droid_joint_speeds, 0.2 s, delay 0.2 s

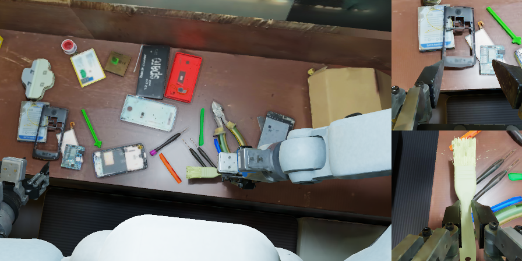R joints -145 -55 59 121 59 -12 1, 238 -47 55, -4 47 -88, 99 10 1, 13. L joints 39 17 73 -134 -71 -22 -30, 213 363 104, 62 -4 -79, -6 -100 0, 54. Camera 96 -2 1265, 19 2 -98, 10 -100 0

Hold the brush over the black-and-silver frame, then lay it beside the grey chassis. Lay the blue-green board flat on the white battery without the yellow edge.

[0.24, 0.32, -0.40, 0.00, -0.35, 0.23, -0.17, 1.00, 0.00, 0.00, 0.00, 0.00, 0.00, 0.00, 0.00, 0.48]
